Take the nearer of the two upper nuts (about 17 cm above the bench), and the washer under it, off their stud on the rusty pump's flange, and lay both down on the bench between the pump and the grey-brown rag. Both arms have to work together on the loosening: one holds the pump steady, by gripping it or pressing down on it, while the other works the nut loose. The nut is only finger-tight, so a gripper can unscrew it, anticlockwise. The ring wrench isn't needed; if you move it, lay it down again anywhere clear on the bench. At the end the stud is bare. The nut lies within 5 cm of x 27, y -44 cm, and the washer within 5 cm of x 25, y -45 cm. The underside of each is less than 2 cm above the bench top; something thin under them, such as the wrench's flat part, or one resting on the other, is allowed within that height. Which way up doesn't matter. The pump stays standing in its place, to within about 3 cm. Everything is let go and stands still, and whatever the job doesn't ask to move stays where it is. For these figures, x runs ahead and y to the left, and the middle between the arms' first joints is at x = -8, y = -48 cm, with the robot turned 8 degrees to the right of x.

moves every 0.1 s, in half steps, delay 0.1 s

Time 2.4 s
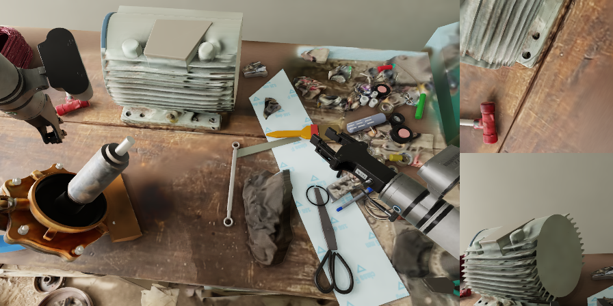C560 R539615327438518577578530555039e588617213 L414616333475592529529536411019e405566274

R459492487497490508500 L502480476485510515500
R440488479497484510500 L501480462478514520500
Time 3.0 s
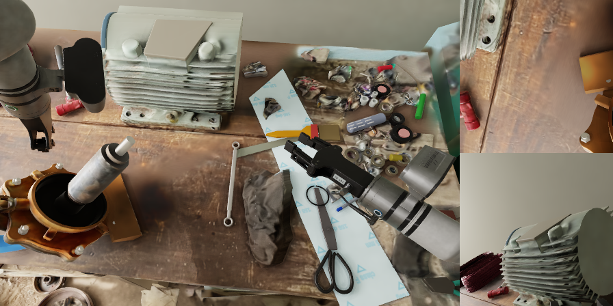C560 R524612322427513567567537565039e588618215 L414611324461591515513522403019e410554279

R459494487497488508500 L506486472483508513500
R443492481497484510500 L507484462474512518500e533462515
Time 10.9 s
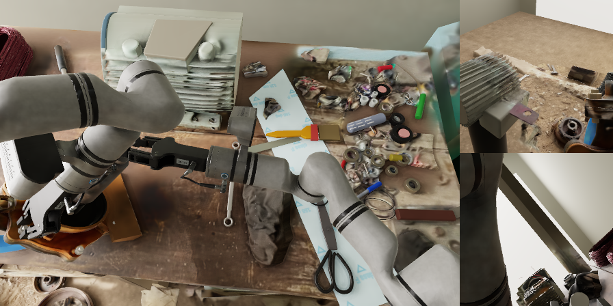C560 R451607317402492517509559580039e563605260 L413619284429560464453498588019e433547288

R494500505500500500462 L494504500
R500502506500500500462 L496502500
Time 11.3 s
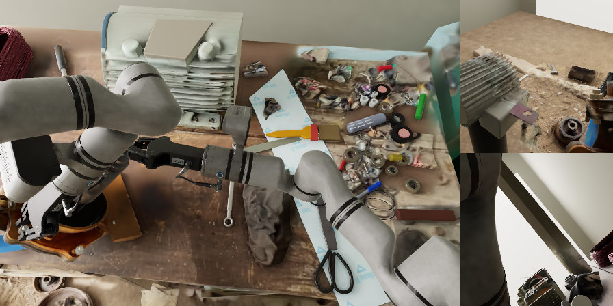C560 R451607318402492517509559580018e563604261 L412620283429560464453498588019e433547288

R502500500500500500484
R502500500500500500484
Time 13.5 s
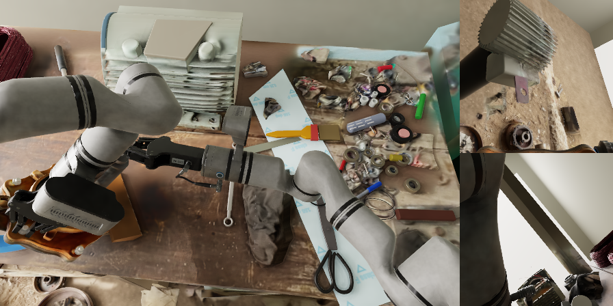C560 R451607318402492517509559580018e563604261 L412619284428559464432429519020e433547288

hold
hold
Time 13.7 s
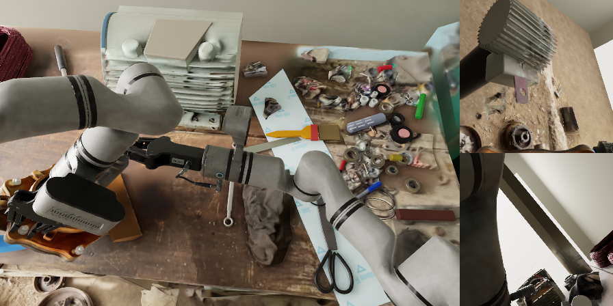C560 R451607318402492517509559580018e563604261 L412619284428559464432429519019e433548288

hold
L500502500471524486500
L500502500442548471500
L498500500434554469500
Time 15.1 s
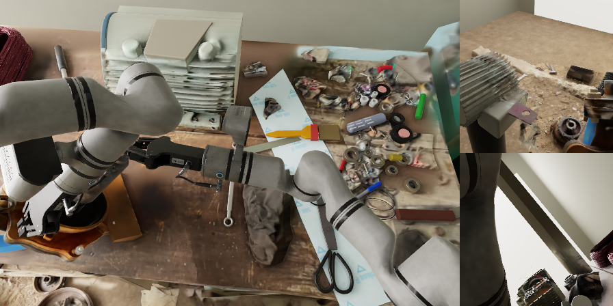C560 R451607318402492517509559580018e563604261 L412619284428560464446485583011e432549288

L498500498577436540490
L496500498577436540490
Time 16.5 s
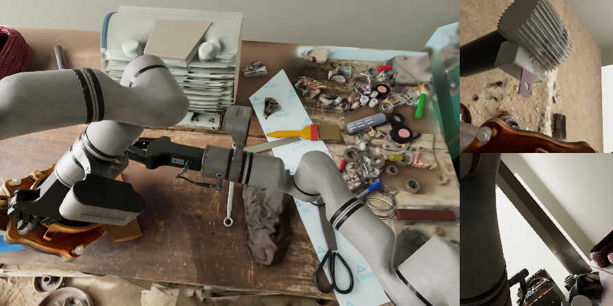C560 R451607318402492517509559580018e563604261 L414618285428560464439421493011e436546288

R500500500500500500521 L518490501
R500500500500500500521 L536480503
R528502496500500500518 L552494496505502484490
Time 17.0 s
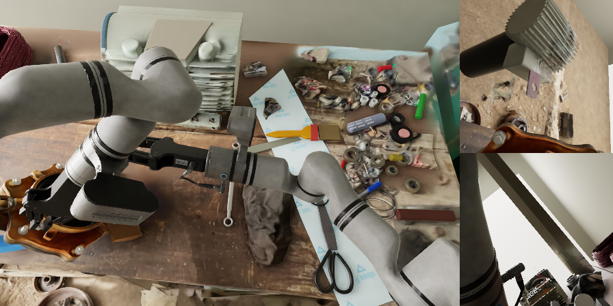C560 R456606317402492516508560580037e568605260 L423617284434567467431428492011e437543288

R577508496 L552520502510504471490
R575506496e559496487 L550522504508504475490
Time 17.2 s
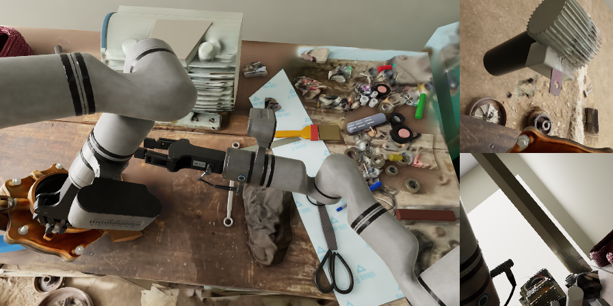C560 R463607316402492516508559580037e574605258 L429619284441575471424436491011e434541287

R572504498e557492489 L555528511508504475490
R572500500 L563532515508506473490
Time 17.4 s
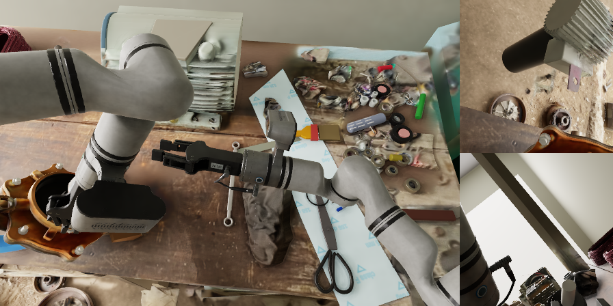C560 R471607316402492516508559580037e579605256 L434621285447581474418443490011e433540286

R570500500 L563532517510504475490
R564500499 L562530521510504477490
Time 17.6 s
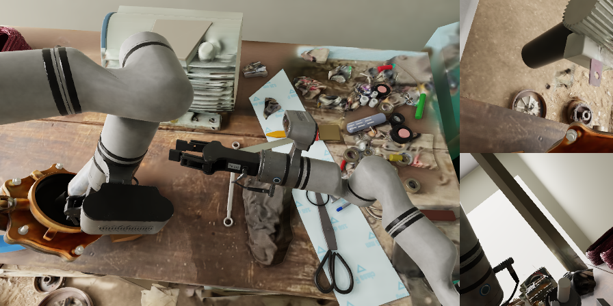C560 R478607315402492516509559580037e584604255 L441625287454586477413451490011e433540286

R562496503 L562532525508504479490
R562496503 L564534525508504479490
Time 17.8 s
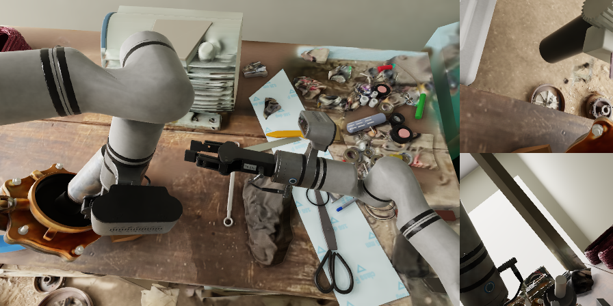C560 R484607315402492516509559580037e587604254 L447628289461590481410459490011e433541286

R542496503 L543522518505504484490
R540498503 L541522519505504486490
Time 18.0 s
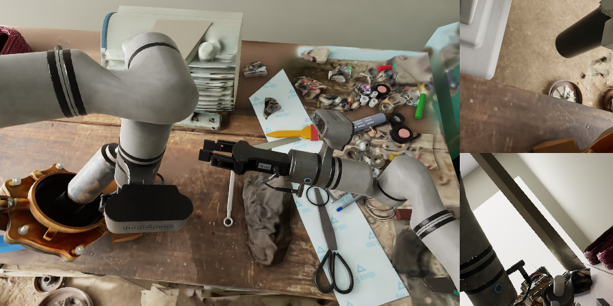C560 R489606315402492517509559580037e590603253 L452630291466593483407464490011e434542287

R546496502 L550528526507504483490
R558496507 L564534531508504479490
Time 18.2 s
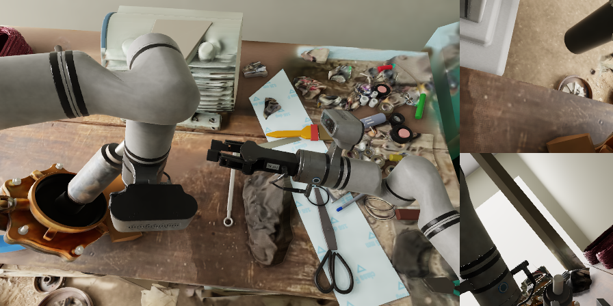C560 R493606315402492516508559580037e592602252 L457633294471595486405470490011e434543287

R538498505 L541522519505502486490
R536496505 L541524519507504487490
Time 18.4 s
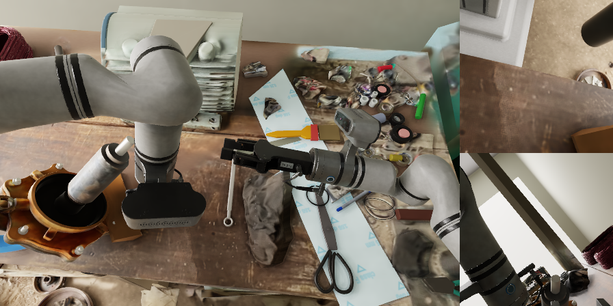C560 R498605316402492517509559580037e594601252 L462635296477597488403476491011e434544287

R542494503 L550530526509504483490
R553494508 L560536531510506479490
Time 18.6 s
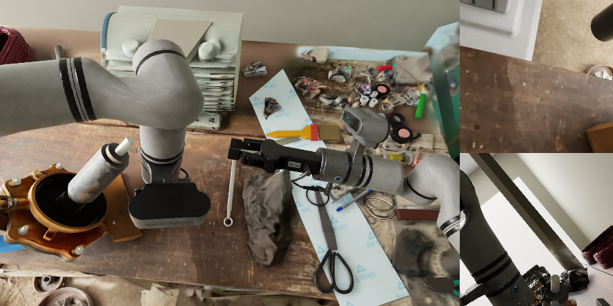C560 R502605316402492516508560580037e595600251 L467638299482598492402482492011e434546288

R534498505 L538524521505504486490
R532496505 L536528521505504486490
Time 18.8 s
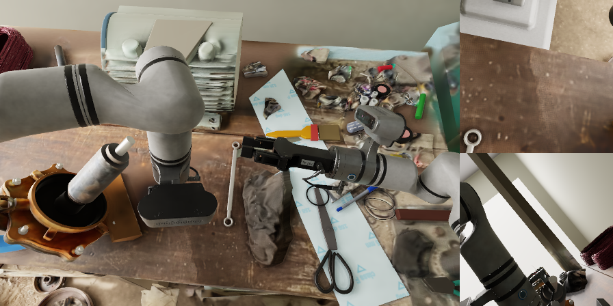C560 R506604316402492517509559580037e597599251 L472641301487599494401487493011e434547288

R538494503 L546538526507504483490
R546492508 L554546528510504481490
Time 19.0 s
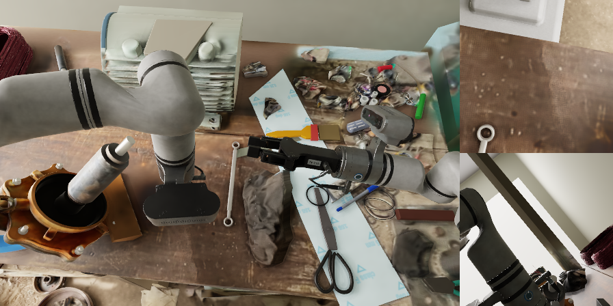C560 R510604316402492516509560580037e598598251 L476644304493600497400493494011e434550289

R528496506 L535530519505502486490
R520496506 L523534512502502494490
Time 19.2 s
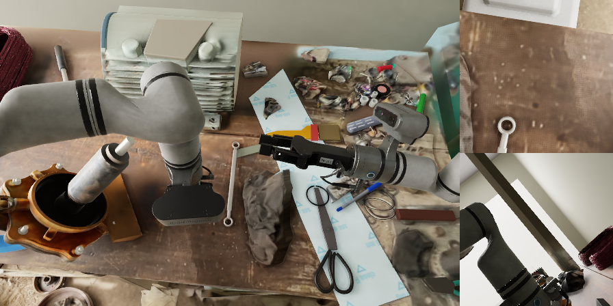C560 R513603317402492517509560580037e599597251 L480648306499600499400499495011e434552289

R520496504 L519540512
R522494506 L519542508
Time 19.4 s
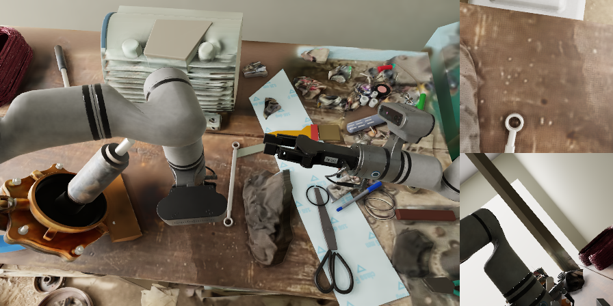C560 R515603317402492517509560580037e599596252 L482652307499600500400499495011e436555289

R516496503 L515534509e512534503
R512496503e496502502 L513528507500500498490e508530501
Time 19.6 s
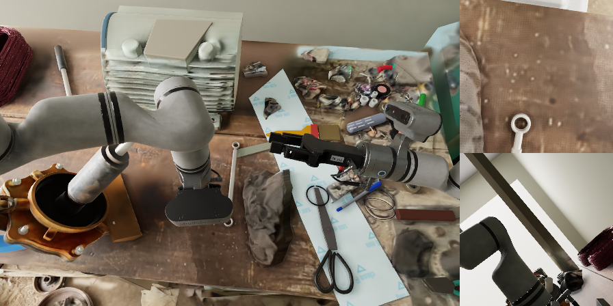C560 R517603317402492517509560580037e600596252 L484655308499600500400499495011e437558290

R510498503 L508524503
R504502502 L504518502
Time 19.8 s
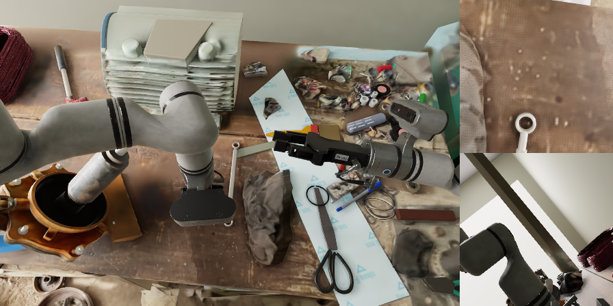C560 R518602317402492517509559580037e600596252 L485657309500600500400500495011e438560290

R504502502 L500518502
R504498502 L500516500
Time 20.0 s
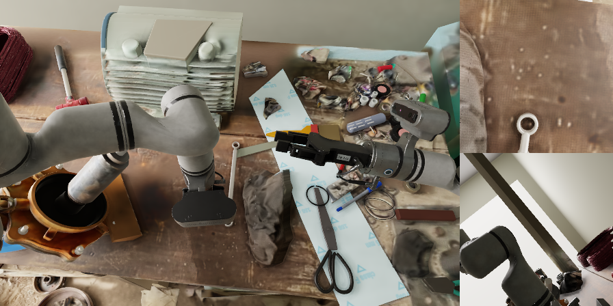C560 R519602317402492517509560580037e599596252 L485659309500600500400500495011e438561290

R504498502 L500516500
R506498502 L502516502
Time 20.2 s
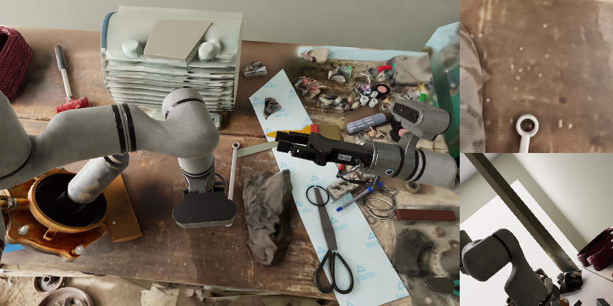C560 R519602317402492517509560580037e599596252 L485660309500600500400500495011e439562290

R504498502 L500512502
L500506500
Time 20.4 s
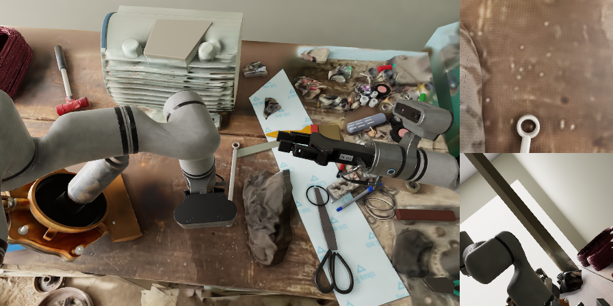C560 R520602317402492517509560580037e600595252 L485662309500600500400500495011e439563290

hold
hold
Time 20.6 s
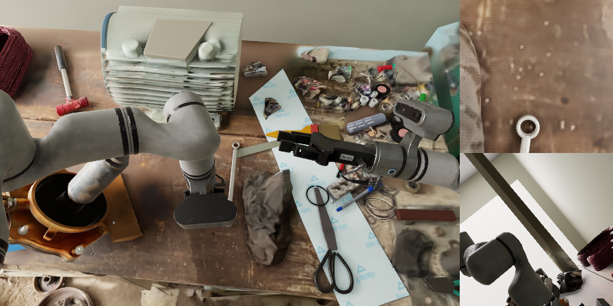C560 R520602317402492517509559580037e600595252 L485662309500600500400500495011e439563290

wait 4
L500500500500500500514
L500500500500500500509
L500500500500500500507
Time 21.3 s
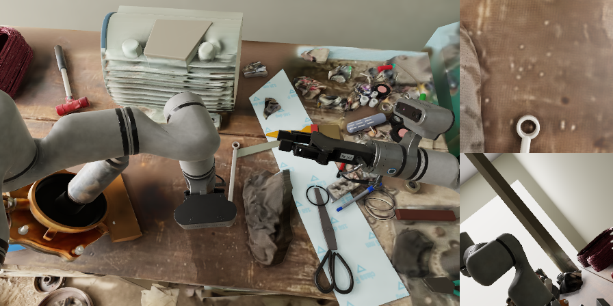C560 R520602317402492517509559580037e600595252 L485662309500600500400500495020e439563290

hold
hold
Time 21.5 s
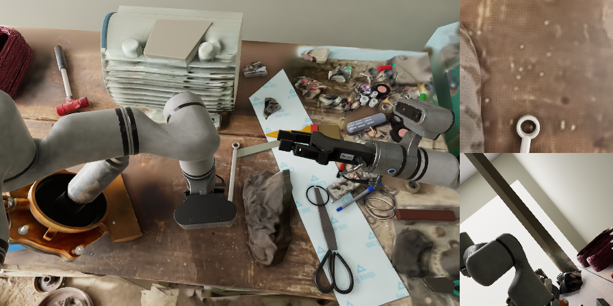C560 R520602317402492517509559580037e600595252 L485662309500600500400500495020e439563290

hold
L498480500
L496458498
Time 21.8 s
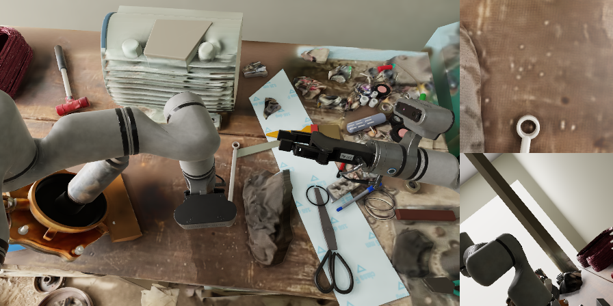C560 R520602317402492517509559580037e600595252 L485661308500600500400500495020e438562290

L483430491
L467414481
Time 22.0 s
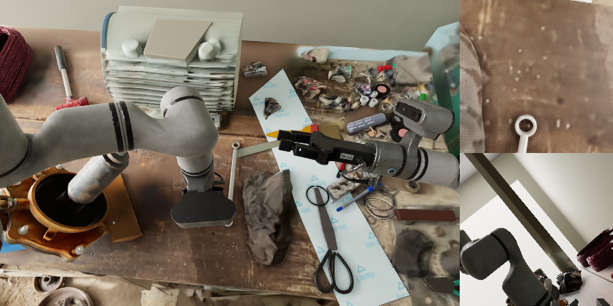C560 R520602317402492517509559580037e600595252 L484655307500600500400500496020e436558289

L442414473495506510500
L428420468493512517500
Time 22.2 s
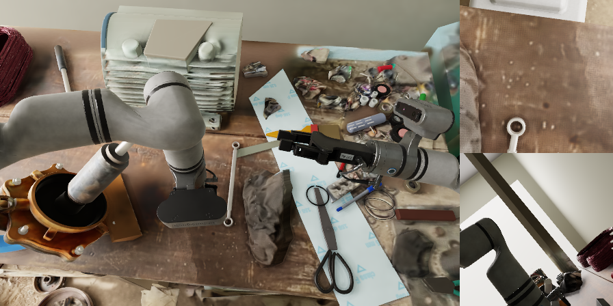C560 R520602317402492517509559580038e600595252 L478646305497600498400497497020e432553288

L425432464488516523500
L425438464484518527500
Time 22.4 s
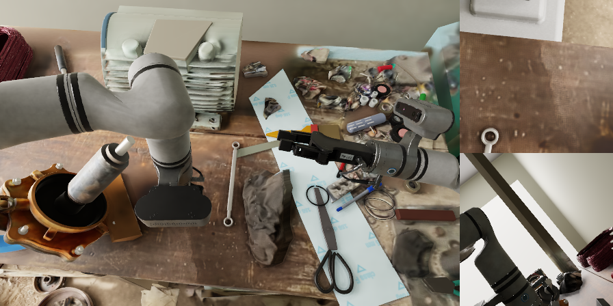C560 R520602317402492517509559580038e600595252 L470639301489599495401489504020e431548288

L430448470484514525500
L438456475486512521500e502492498
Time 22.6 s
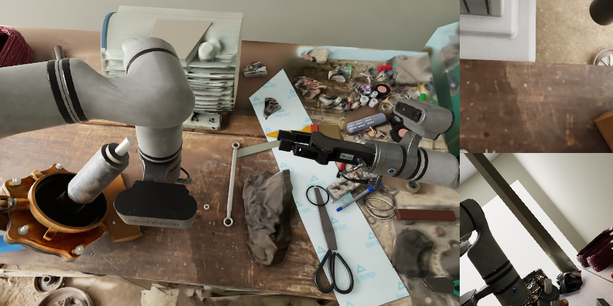C560 R520602317402492517509559580038e600595252 L463634297480597489402481511020e432546287

L442462477488512519500e498496500
L442466477486512519500
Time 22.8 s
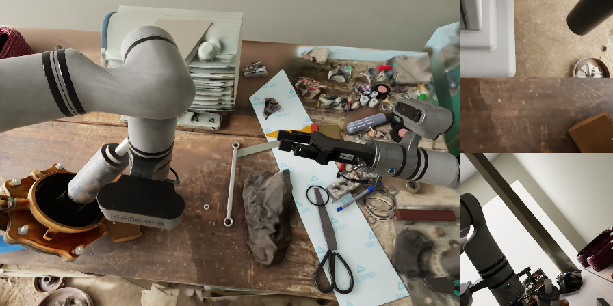C560 R520602317402492517509559580038e600595252 L457630295472595486405475516020e432545287

L440464479484512519500
L441464479487510517500
